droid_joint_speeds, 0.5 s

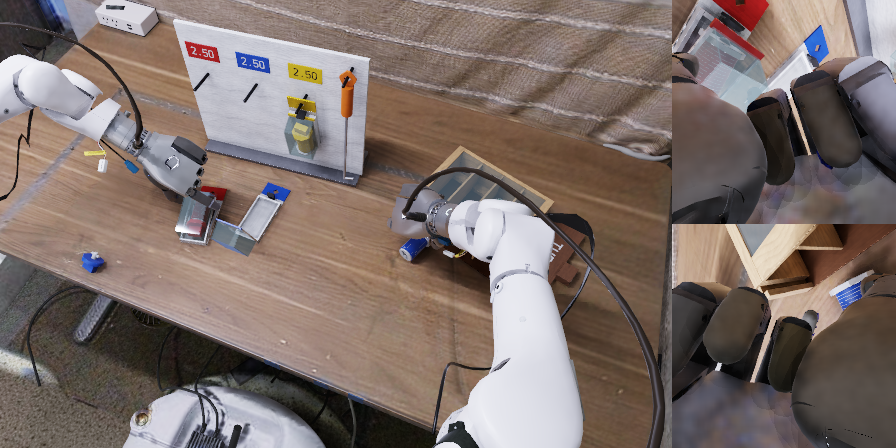R joints 5 -58 -74 -70 -98 34 -33, 640 -303 59, 39 -17 -91, -41 -91 0, 46, tips -17 -139 238, -14 -190 237, 4 -138 136, 28 -137 128, 37 -151 114. L joints 2 36 54 -63 113 -61 39, 566 132 57, 33 0 -95, 16 -99 5, 48, tips -59 140 223, -57 198 224, -24 140 125, -1 144 121, 16 150 113. Camera 84 -330 901, 52 18 -84, 33 -94 0

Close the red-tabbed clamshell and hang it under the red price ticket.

[0.00, 0.00, 0.00, 0.00, 0.00, 0.00, 0.00, 0.49, 0.000, 0.000, 0.000, 0.000, 0.000, 0.000, 0.000, 0.000, 0.000, 0.000, 0.000, 0.000, 0.000, 0.000, 0.000, -0.01, -0.05, 0.06, 0.13, 0.08, 0.09, 0.10, 0.60, 0.000, 0.000, 0.000, 0.000, 0.000, 0.000, 0.000, 0.000, 0.000, 0.000, 0.000, 0.000, 0.000, 0.000, 0.000]
